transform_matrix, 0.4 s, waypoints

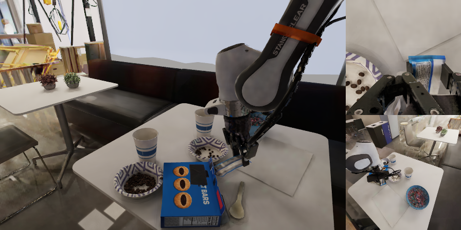R 442 -10 60, -18 -8 -98, -81 58 9, 42. Camera 331 519 444, 53 -74 -42, -82 -57 -1
matrix: -0.560 -0.810 -0.175 0.442 -0.811 0.579 -0.085 -0.010 0.170 0.095 -0.981 0.060; gripper: 0.042

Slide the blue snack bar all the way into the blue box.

matrix: -0.557 -0.810 -0.183 0.470 -0.812 0.577 -0.088 0.015 0.177 0.099 -0.979 0.045; gripper: 0.003
